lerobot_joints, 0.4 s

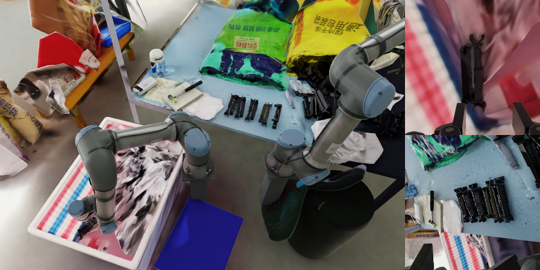R joints -156 -101 -63 -138 128 -41, 206 -592 1213, 38 64 -66, -44 -51 -74, 88. L joints 30 -161 -94 -12 73 162, -118 844 425, 23 17 -96, -66 -70 -29, 39. Camera -750 211 1968, 62 -2 -79, -3 -100 0
{"right_j1.pos": -155.6, "right_j2.pos": -101.4, "right_j3.pos": -63.2, "right_j4.pos": -138.1, "right_j5.pos": 128.4, "right_j6.pos": -40.6, "right_grip.pos": 100, "left_j1.pos": 29.7, "left_j2.pos": -161.5, "left_j3.pos": -94.3, "left_j4.pos": -12.2, "left_j5.pos": 72.9, "left_j6.pos": 162.2, "left_grip.pos": 45}

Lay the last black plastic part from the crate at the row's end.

{"right_j1.pos": -155.6, "right_j2.pos": -101.4, "right_j3.pos": -63.2, "right_j4.pos": -138.1, "right_j5.pos": 128.4, "right_j6.pos": -40.6, "right_grip.pos": 100, "left_j1.pos": 21.1, "left_j2.pos": -178.3, "left_j3.pos": -82.6, "left_j4.pos": 4.3, "left_j5.pos": 82.1, "left_j6.pos": 151.5, "left_grip.pos": 45}
